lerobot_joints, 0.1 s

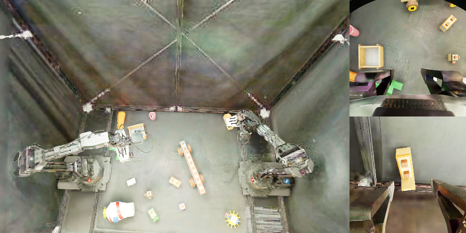R joints -67 -10 37 -2 50 -165, 304 -344 110, 23 5 -97, -18 98 1, 51. L joints 18 -31 32 0 71 2, 84 227 229, 10 -29 -95, -96 -29 -2, 51. Camera -219 11 1244, 44 0 -90, 3 -100 2
{"right_j1.pos": -66.7, "right_j2.pos": -9.8, "right_j3.pos": 36.7, "right_j4.pos": -2.3, "right_j5.pos": 49.6, "right_j6.pos": -165.3, "right_grip.pos": 98, "left_j1.pos": 18.4, "left_j2.pos": -31.4, "left_j3.pos": 31.8, "left_j4.pos": -0.1, "left_j5.pos": 71.1, "left_j6.pos": 2.0, "left_grip.pos": 97}

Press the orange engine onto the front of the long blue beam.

{"right_j1.pos": -69.1, "right_j2.pos": -8.4, "right_j3.pos": 38.4, "right_j4.pos": -1.1, "right_j5.pos": 46.0, "right_j6.pos": -173.0, "right_grip.pos": 100, "left_j1.pos": 18.4, "left_j2.pos": -31.4, "left_j3.pos": 31.8, "left_j4.pos": -0.1, "left_j5.pos": 71.1, "left_j6.pos": 2.0, "left_grip.pos": 100}
